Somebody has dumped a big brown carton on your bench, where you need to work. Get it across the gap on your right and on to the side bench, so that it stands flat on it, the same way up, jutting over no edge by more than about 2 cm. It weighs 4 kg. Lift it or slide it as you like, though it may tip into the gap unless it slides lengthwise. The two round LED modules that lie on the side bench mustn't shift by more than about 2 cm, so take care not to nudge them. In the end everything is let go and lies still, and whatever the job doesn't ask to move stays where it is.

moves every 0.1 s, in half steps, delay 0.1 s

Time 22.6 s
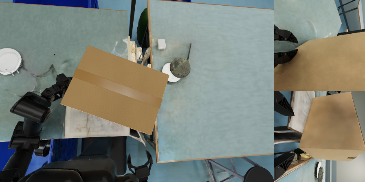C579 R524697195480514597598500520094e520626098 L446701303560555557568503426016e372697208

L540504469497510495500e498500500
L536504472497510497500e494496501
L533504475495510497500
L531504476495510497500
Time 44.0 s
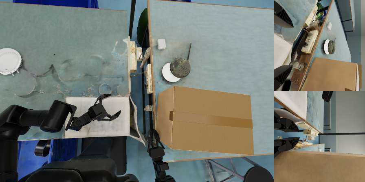C579 R546694221483513598599501517015e554626112 L496681263575547547553500415095e371672232

R533492500501506498500
R535492500
R537492499502506500500
R537492499
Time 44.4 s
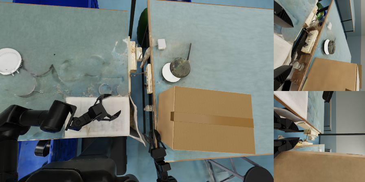C579 R548694220482514597598501518015e555625113 L496681263575547547553500415095e371672232

R533492500501506498500
R533492500501506498500
R533492500
R535490500501506498500
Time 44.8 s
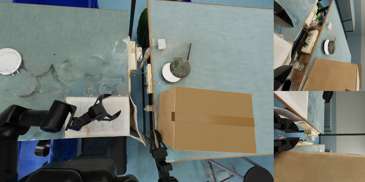C579 R549694220481514597598501519015e555625113 L496681263575547547553500415095e371672232

R535490500503504497500
R535490500504504499500e497502497
R535492500502506500500
R539492500501508498500
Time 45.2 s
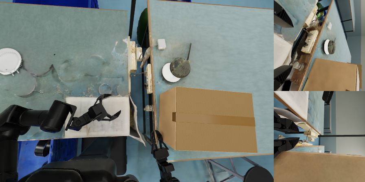C579 R550693219478514597598501522015e556624114 L496681263575547547553500415095e371672232

R537492501501508498500
R535492500501506498500
R535492500
R533492502503506497500
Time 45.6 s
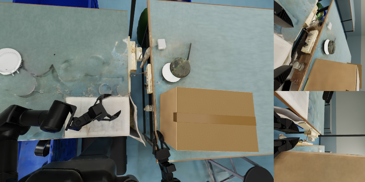C579 R552693219478514596597501522015e556624114 L496681263575547547553500415095e371672232

R530492503503508497500
R528492503502508500500
R528492503502508500500
R528492503502508500500
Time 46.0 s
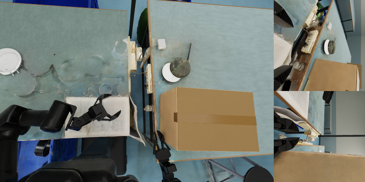C579 R552693218477514596597501523015e556624114 L496681263575547547553500415095e371672232

R528492503501508498500
R528492503501508498500
R526492504503508497500
R526492504504508499500
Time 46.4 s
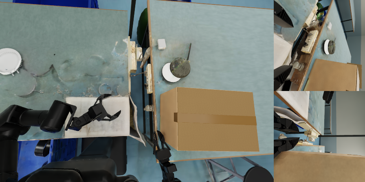C579 R553693218477514596597501523015e556623114 L496681263575547547553500415095e371672232

R528492503502508500500
R528492503502508500500
R526492504501508498500
R526492504501508498500
